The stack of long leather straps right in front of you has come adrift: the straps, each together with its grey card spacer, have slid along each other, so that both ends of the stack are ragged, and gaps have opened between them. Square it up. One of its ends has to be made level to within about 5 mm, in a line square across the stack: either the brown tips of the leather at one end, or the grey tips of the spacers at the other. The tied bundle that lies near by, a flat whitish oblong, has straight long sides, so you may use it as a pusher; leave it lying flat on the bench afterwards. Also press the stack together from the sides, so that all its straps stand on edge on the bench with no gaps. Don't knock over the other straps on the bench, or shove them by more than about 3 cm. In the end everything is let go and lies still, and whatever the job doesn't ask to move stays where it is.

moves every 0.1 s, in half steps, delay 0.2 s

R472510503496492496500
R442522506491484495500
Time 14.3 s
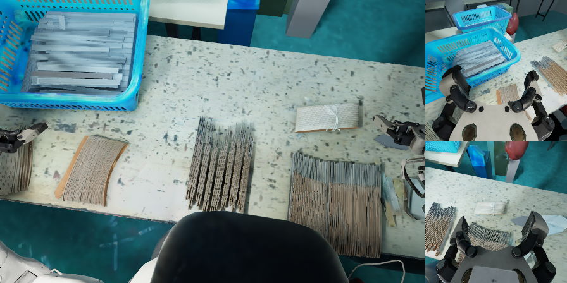C574 R603647306493556583599498510121e631651192 L404642306548526584587499451120e393685208

R434526506489482493500
R460512504493490495500
R448508507496488496500
R438516508493484495500
R423522509491480495500
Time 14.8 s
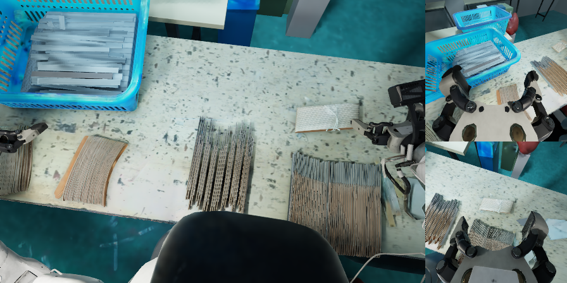C574 R591652307487563577598495521121e631648198 L404642306548526584587499451120e393685208

R450510507496488496500e495498535
R450512507494488497500e497490530
R444520507491486495500
R431524509491482495500
R454514506494488497500
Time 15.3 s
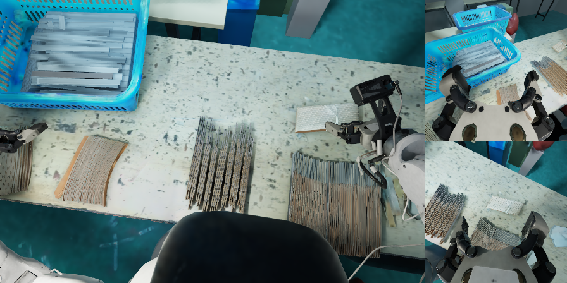C574 R576658309480569569594493534121e629652210 L404642306548526584587499451120e393685208

R454516506494488497500e493486531
R442522508491484495500e490482537
R432526507489482493500
R433526508491482493500
R431528509491482495500
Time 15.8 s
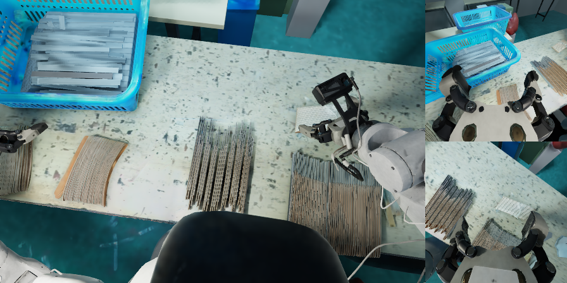C574 R562664310474575561588492547121e625652221 L404642306548526584587499451120e393685208

R436526506489482495500e480480544
R438526508489482495500e480470544
R439524510491482493500
R444524507491484495500
R444526505489484493500
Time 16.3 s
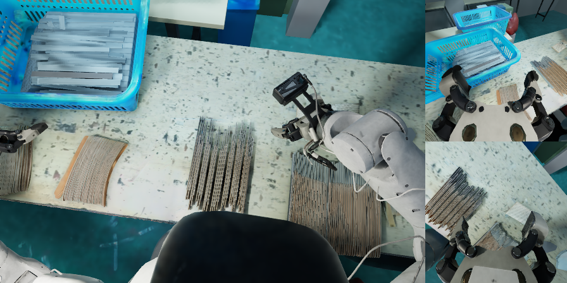C574 R545671312469582549579493561121e618649234 L404642306548526584587499451120e393685208

R438530508489482493500e468470545
R448522507491484495500e477462534
R457522508491486493500
R445528509489482493500
R454524502491486495500
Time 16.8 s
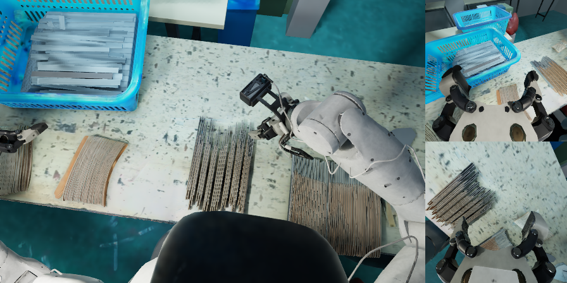C574 R532678314468587537569494572121e610645244 L404642306548526584587499451120e393685208

R456522504491486495500e469468529
R446530505489480493500e457460536
R443532510489478491500
R444534507487480491500
R448534505487480491500
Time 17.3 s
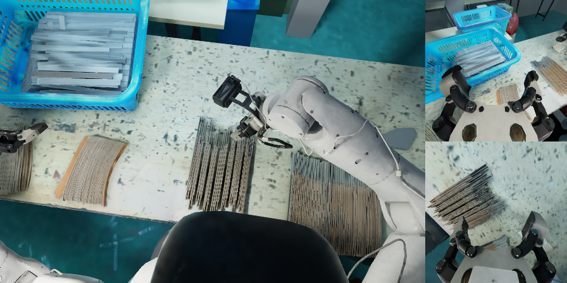C574 R518685315467592523555498584121e599641253 L404642306548526584587499451120e393685208

R448532505487480493500e439470532
R452532505487482493500e438464528
R465528509491482491500
R465528507489482493500
R464528505487482493500
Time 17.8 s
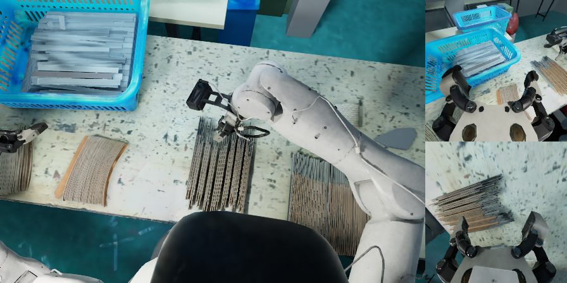C574 R506694316471595507539505592121e583637261 L404642306548526584587499451120e393685208

R468530503487482493500e431478515
R472528501489484493500e431474511
R483520510493484491500
R482518506491486493500
R486514501493492495500
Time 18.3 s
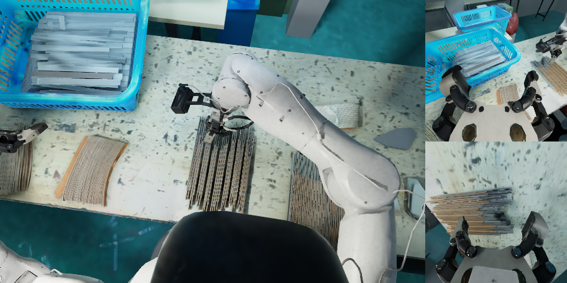C574 R499700316477597493523513597121e567634264 L404642306548526584587499451120e393685208

R490514499494492497500e456486500
R490512499494490497500e454484498
R497510508497490492500
R496506504498494496500
R494508501496496498500
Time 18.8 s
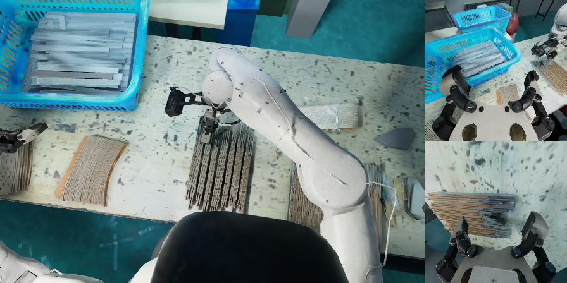C574 R496703317482597485514518597121e554634264 L404642306548526584587499451120e393685208

R494510499494492497500e455502492
R490512499494492497500e434496486
R499508506499494494500
R507502509503498494500
R504500504
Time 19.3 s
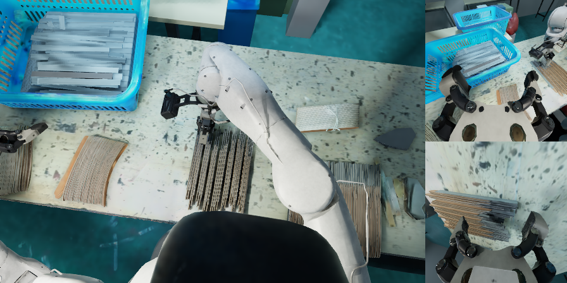C574 R494706316484597479509522597121e544634263 L404642306548526584587499451120e393685208

hold
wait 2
R498520496
R497542492
R501542486 Le481482468
R500530484 Le476474458
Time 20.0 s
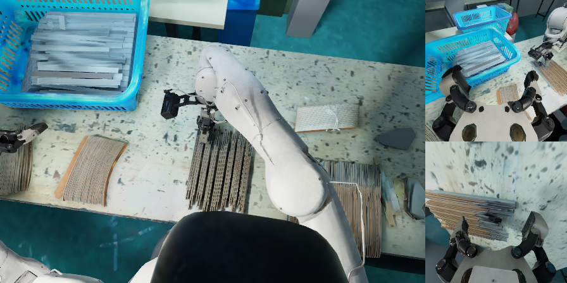C574 R494709316485597481509520597121e543634262 L404642306548526584587499451120e393685207

R500514474 L498506498
R499504464
R497498448 Le481476466
R494498434 Le476470458
R494498440 L500506500
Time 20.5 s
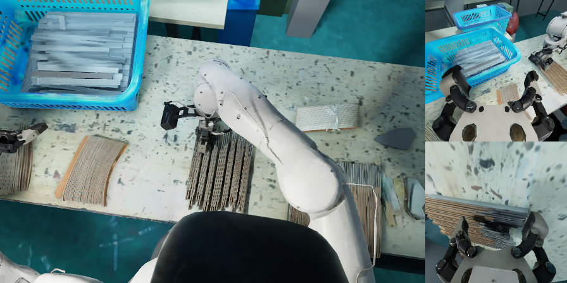C574 R492713308485597481510521597121e549631263 L404642306548525584587499451120e390682203

R496500454
R498500474
R499500486 Le488480477
R504500524 Le488480477
R509500555
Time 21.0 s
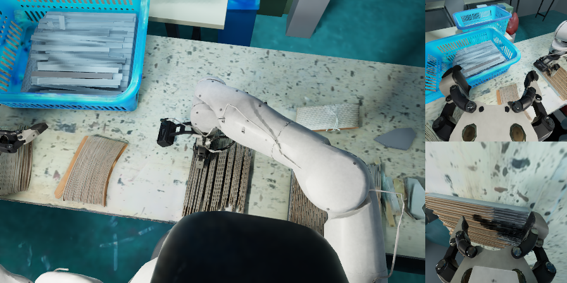C574 R491713299485597480509521597121e554626264 L404642306548525584587499451120e388679199

R510502559
R512504559
R516504565
R513504547
R529504511
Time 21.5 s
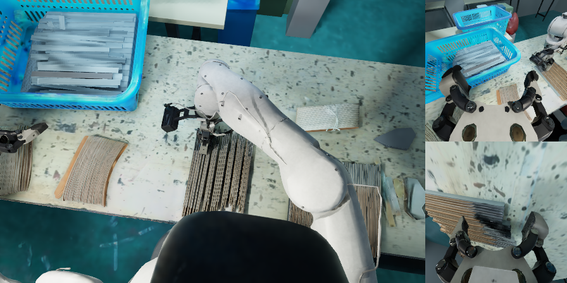C574 R495712313486597480508521597121e550631264 L404642306548526584587499451120e387678197

R555502489
R562498492
R532498473 L512506501492500499489
R505500451 L526514503484502500489
R498498436 L536520503482504502482e475468494
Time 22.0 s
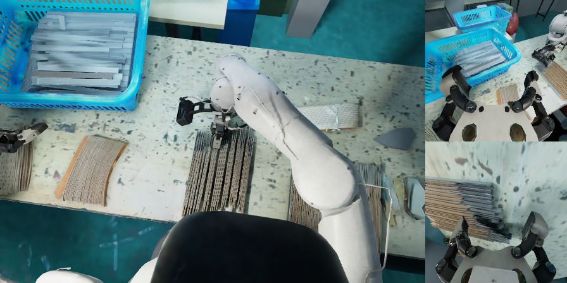C574 R504713312485597481510521597121e556629264 L404642306548527584587497451117e386676197

R493498432 L536522503482502500487e475466494
R494498442 L538524500480502500481
R496498456 L542524500480502500487
R498498474 L544524500480502502482
R498500484 L548526499480504502488
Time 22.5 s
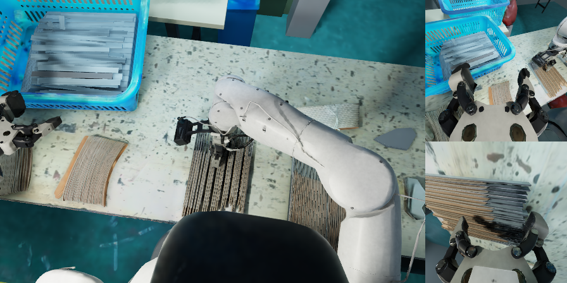C574 R502713299485597481509521597121e564623263 L413647307549540578587487452088e381670197

R504502522 L546526498484504500482
R509502555 L542526496484502500487e482468500
R510502559 L534520495488502499493e484468498
R512504557 L540524494486502501487
R516504563 L548528493484502500488
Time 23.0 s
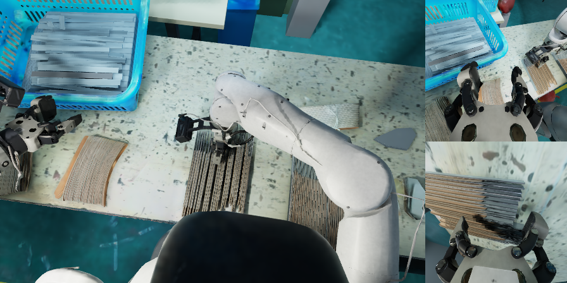C574 R504713305485597481509521597121e563624264 L424652306551550570586480452066e377663199

R513504547 L538520494488504501493
R533504513 L535522493490502501488
R557502490 L543528490486502499489
R560500492 L541526490488504501493
R528498475 L545528490488502501487
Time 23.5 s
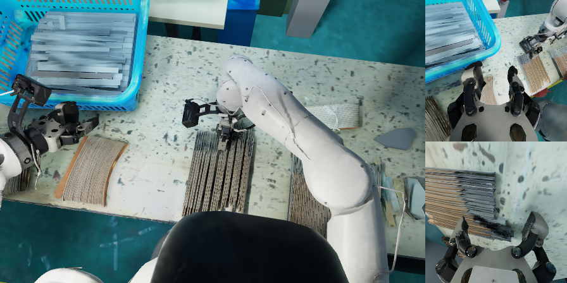C574 R511713312485597480509521597121e561628264 L434658305552558563585474455045e374658201

R506500455 L555534485484502500488
R503498464 L543528486488504499493
R498498462 L541528486490502501487
R493498452 L553536483486500499488
R493500452e529494493 L550534481488504499493
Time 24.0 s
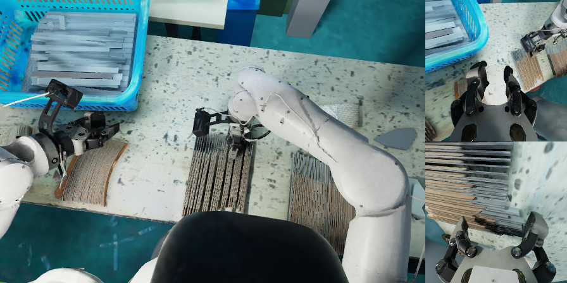C574 R514713305485597481510521597121e571623263 L444665302552564557585469457029e372652206

R496500462e524500496 L546536479488504501488
R495502466 L552540477486502499488
R495502470 L544534478488502501493
R498502482 L540536478486502501487
R499502488 L548540475484502500488
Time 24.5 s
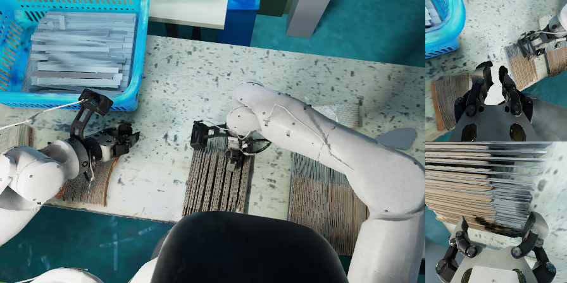C574 R513713296485597481509521597122e576621262 L457673297553570548584463460011e370645211

R499504490 L536532478488504501500
R504504522 L530530481490504501500
R509504555 L534534481488502499500
R510502561 L528534479488502501500
R514502559 L528538477486502501500
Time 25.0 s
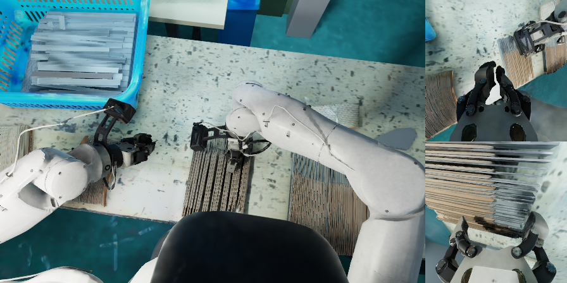C574 R514713300485597480508521597122e575622262 L467681292555574539583458464000e370634219

R518502563 L534544475484502500500
R515504547 L520534482488502501500
R533504513 L515532485488502503500
R557504490 L521534484486502501500
R557500490 L519530484488502501500
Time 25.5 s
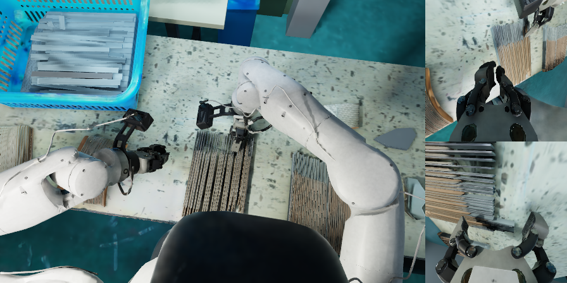C574 R518713311485597480509521597122e571626263 L473689288555578530583454468000e372620230

R527498471 L517532484488502499500
R505500451 L520538482484502500500
R498500436 L518544480482502500500
R493498430 L518542482482502500500
R492500440e535496487 L514538483480502500500
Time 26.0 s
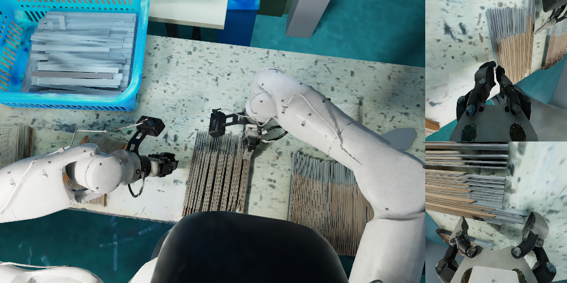C574 R525713303485597481510521597122e581623261 L479698283556581519582449473000e378613240

R494500454e527502491 L511536487482502500500
R495500472 L507534489482502500500
R498502482 L507530487480502498500
R502492504 L505526489482502498500
R504482520 L503524494482502500500
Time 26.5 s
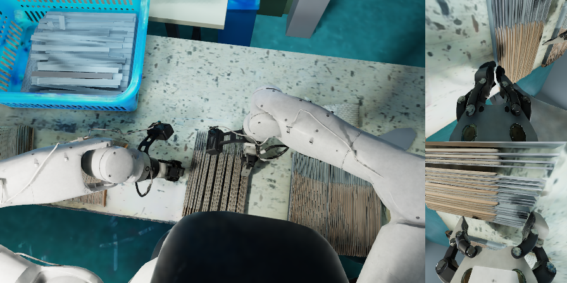C574 R523713293485597481509521597122e587621258 L482707279557582504581444482000e384612249

R510470519 L504518496486500499500
R513466507 L502510498492500499500
R514468499 L500506496494502501500
R510476497 L500504498496502500500
R508480497 L502504500496500498500
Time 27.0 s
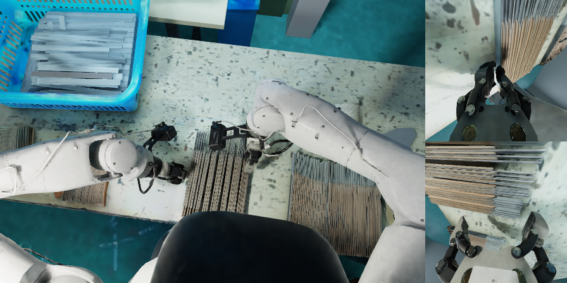C574 R526707295485597480509521597122e587618257 L482710278557582495581443487000e387613254

R508484497 L502504498
R506486499e499478494
R504488500e495478494 L500502500498502500500
R506488499 L502502500
R506490497 L502502500496500500500
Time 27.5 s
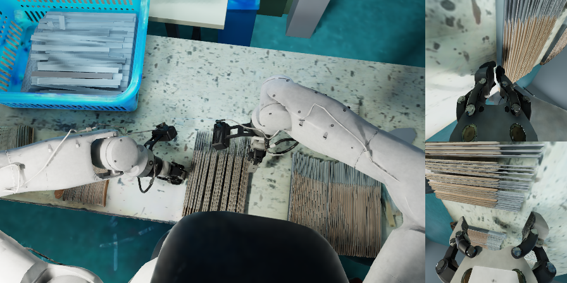C574 R528703295485597480509521597122e589615256 L482711278557581493581442488000e388613255

R506490497
R504494500
hold
hold
hold
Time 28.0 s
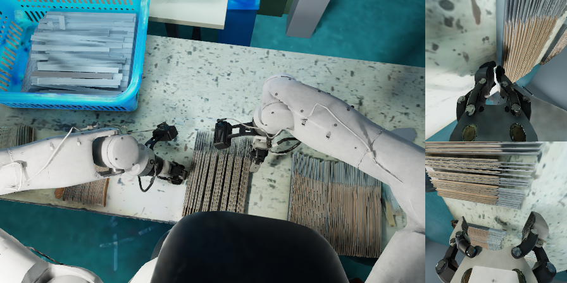C574 R528701294485597480509521597122e590613254 L483711278557581491581442489000e389613256

R507490485496516504481
R511480473493530507481
R515482466491534507470
R513486465492534505479
R510494463492536505470
R506498461493536507479
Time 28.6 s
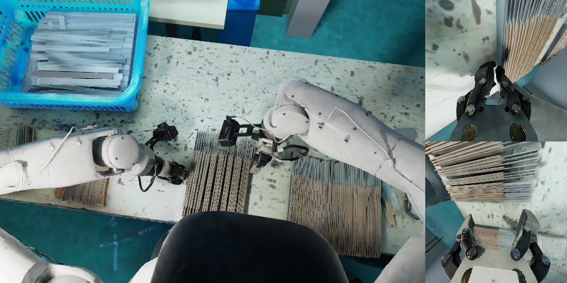C574 R530698288476595479531527591087e597612250 L483711278557581491581442489000e389613256

R506504461491534507470
R505508463491534507479
R501512468493534507470
R501514468493534507480
R499518472491534507471
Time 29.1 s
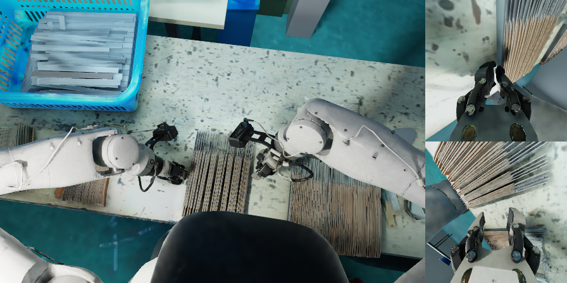C574 R531699280464592483557536574041e607612242 L483711278557581491581442489000e389613256

R498520476491534507480
R496520478490536505477
R496522478490536505486e532534475
R494522480493534507500e532538475
R492522483491534509500
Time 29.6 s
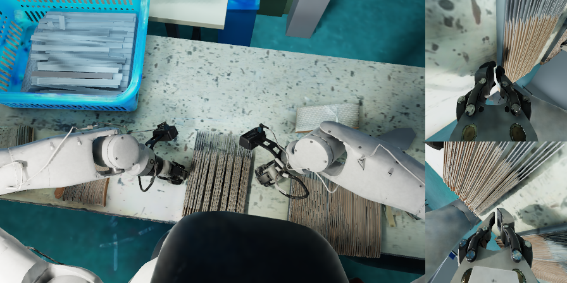C574 R531704275455589490575544549000e614616236 L483711278557581491581442489000e389613256

R493518487491534507500
R495520490491534507500
R495518490491534507500
R497518490490534505500
R497512492494520505500
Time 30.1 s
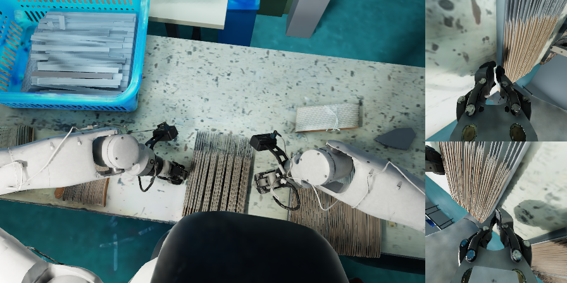C574 R530708273448585499583551520000e620623231 L483711278557581491581442489000e389613256

R495510492494520505500e513526485
R496512496492528505500
R495508494494520505500
R496508496494520505500
R494510499494528505500
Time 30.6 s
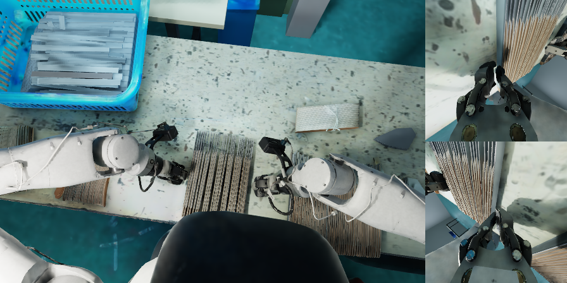C574 R529711272445583506584555499000e624628226 L483711278557581491581442489000e389613256

R497512494494520505500
R497506492496506502500
hold
hold
hold
